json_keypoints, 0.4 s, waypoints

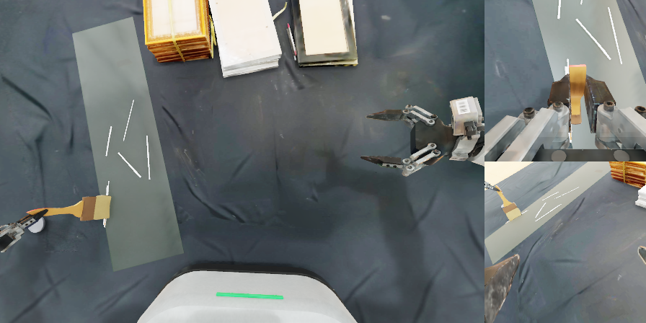R 400 -233 309, 18 90 -41, 90 -32 -31, 101. L 217 587 161, 62 -35 -70, -2 -90 44, 11. Camera 302 -1 701, 11 4 -99, 1 -100 -4
{"right": {"points": [378.3, -340.3, 357.7, 345.3, -213.6, 327.4, 454.2, -252.2, 290.1]}, "left": {"points": [142.3, 630.0, 244.8, 216.3, 573.3, 167.6, 217.0, 601.7, 153.9]}}

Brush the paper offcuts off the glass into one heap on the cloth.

{"right": {"points": [378.0, -340.3, 357.7, 345.3, -213.6, 327.3, 453.7, -252.2, 290.0]}, "left": {"points": [139.9, 679.8, 239.4, 213.2, 629.7, 158.0, 213.5, 647.9, 149.6]}}
